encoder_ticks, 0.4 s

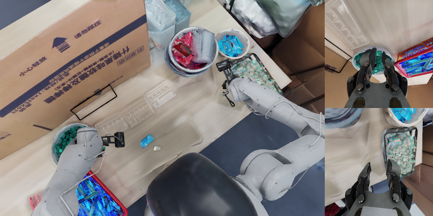R joints 59 17 -69 -114 -28 37 56, 345 -520 144, 37 -33 -87, -29 -93 23, 45. L joints -21 -74 54 -79 40 -42 -13, 449 170 112, 0 0 -100, -88 47 0, 14. Camera 191 10 1306, 20 -15 -97, -59 -80 0
2714,2238,1259,756,1728,2474,2686,45,1804,1203,2667,1154,2501,1570,1902,14

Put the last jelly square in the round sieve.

2691,2170,1221,671,1727,2482,2732,41,1821,1233,2707,1257,2446,1543,1925,0
